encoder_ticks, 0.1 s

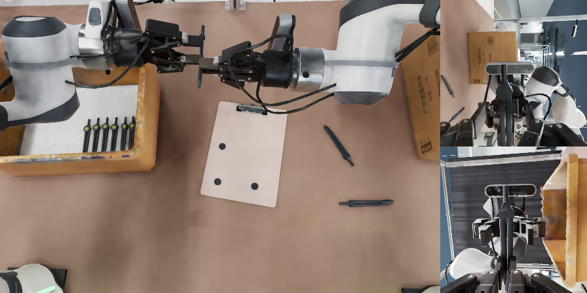R joints 11 24 26 -113 114 116 -55, 478 48 353, -1 100 9, -1 9 -100, 12. L joints -18 13 -7 -120 -102 114 45, 513 64 355, 2 -100 -9, 0 -9 100, 56. Camera 134 -24 853, 33 7 -94, 4 -100 -6
2176,2321,2343,760,3340,3367,1417,12,1845,2201,1963,679,882,3343,2561,56

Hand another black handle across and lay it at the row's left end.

2176,2320,2343,758,3339,3366,1419,0,1846,2197,1963,673,882,3342,2561,56
